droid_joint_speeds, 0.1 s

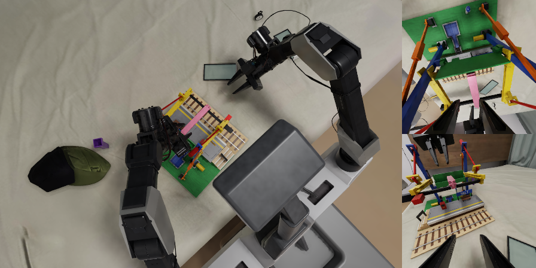R joints -4 117 -68 8 53 -68, 402 -221 134, 18 77 -61, 96 -28 -7, 34. L joints -34 121 -107 38 -19 -117, 382 11 211, 3 -60 -80, 99 -10 11, 29. Camera 207 104 1060, 15 -14 -98, -67 -74 0

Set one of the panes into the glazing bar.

[-0.06, 0.07, -0.23, 0.21, -0.51, 0.23, 0.52, 0.21, -0.36, 0.51, -0.11, -0.23, 0.85, 0.70]
